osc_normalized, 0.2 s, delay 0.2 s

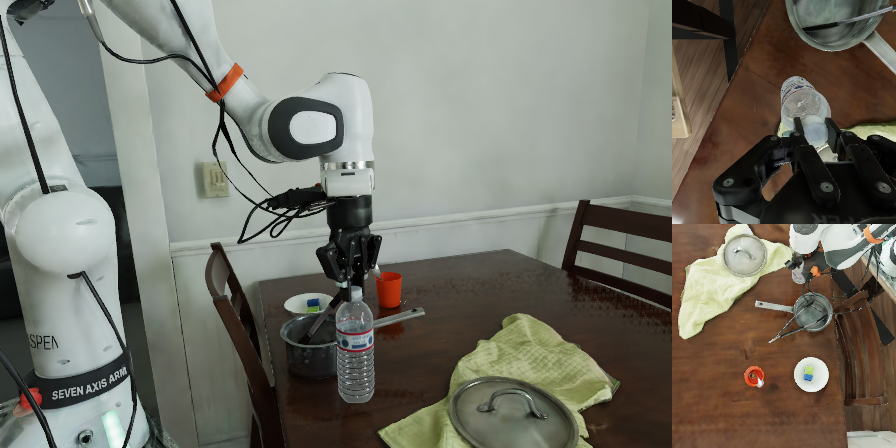R 362 -182 217, -3 -1 -100, 100 1 -3, 29. Camera -107 -636 478, 68 70 -21, 71 -70 -5

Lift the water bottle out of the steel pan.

[0.000, 0.001, -0.035, 0.002, -0.003, -0.001, 0.99]
